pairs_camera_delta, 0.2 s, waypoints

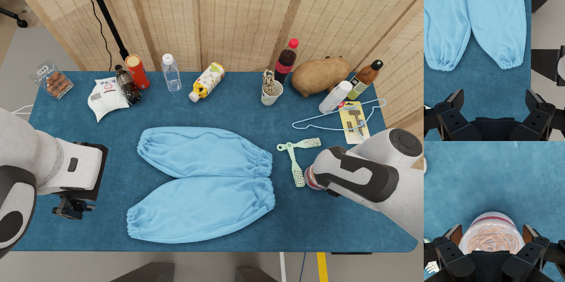R 398 121 794, -1 37 93, -36 87 -34, 84. L -260 99 526, 2 36 93, -7 93 -36, 85. Camera 837, 0 -37 -93

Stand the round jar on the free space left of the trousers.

R: position x=+1 y=-16 z=-47 rotation rx=-0.2 ry=+0.0 rz=-0.9 grip=-39
